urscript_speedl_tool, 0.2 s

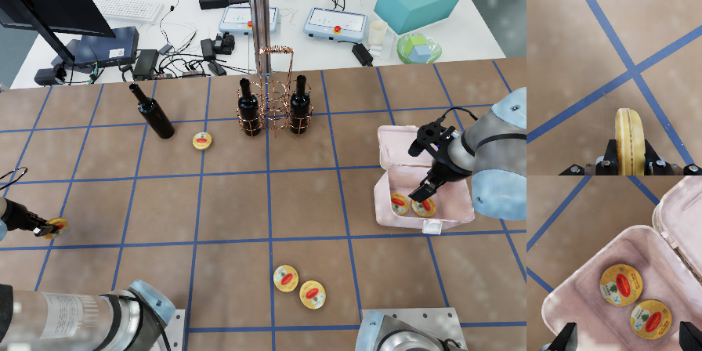R 387 625 239, 0 100 -1, 71 0 70, 88. L -697 719 164, 0 100 0, -86 0 51, 22. Camera 789, -5 91 41, 100 5 0

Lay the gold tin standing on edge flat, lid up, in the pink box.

speedl(in_tool([0.000, 0.000, 0.000, 0.00, 0.00, 0.00]), a=5) # right
rq_move(1) # right
speedl(in_tool([-0.002, 0.001, 0.000, 0.00, 0.00, 0.00]), a=5) # left
rq_move(255) # left
